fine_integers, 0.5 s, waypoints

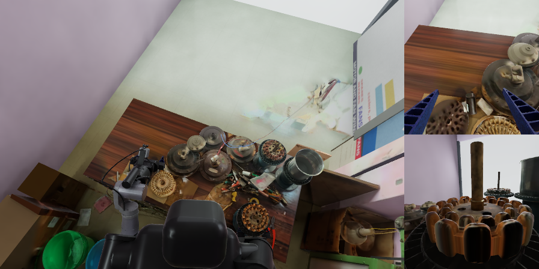R 154 -291 161, 99 3 14, 3 -100 0, 89. L 439 220 210, 80 -11 -59, -15 -99 -1, 103. Camera 58 -32 1267, 44 0 -90, 3 -100 2
15389,-29101,16126,-20438,-313,-23541,8937,43873,22014,21000,27437,-2170,13966,10340

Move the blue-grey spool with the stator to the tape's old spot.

15026,-28891,15461,-20511,-379,-23388,8352,43873,22014,20999,27437,-2170,13966,10340
